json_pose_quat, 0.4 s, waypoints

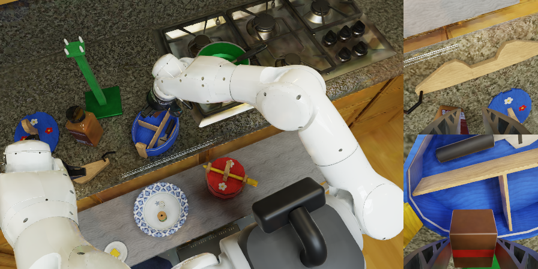R 580 104 89, 37 20 -91, -46 89 1, 33. L 428 419 172, 37 9 -93, 26 95 19, 20. Camera 1 194 977, 42 -20 -89, -43 -90 0
{"right": {"position": [0.580, 0.104, 0.089], "rotation": [0.206, -0.233, 0.949, 0.053], "gripper": 0.033}, "left": {"position": [0.428, 0.419, 0.172], "rotation": [0.178, 0.146, 0.970, 0.071], "gripper": 0.020}}

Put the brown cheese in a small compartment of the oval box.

{"right": {"position": [0.579, 0.102, 0.046], "rotation": [0.203, -0.231, 0.950, 0.052], "gripper": 0.023}, "left": {"rotation": [0.179, 0.146, 0.971, 0.071], "gripper": 0.019}}
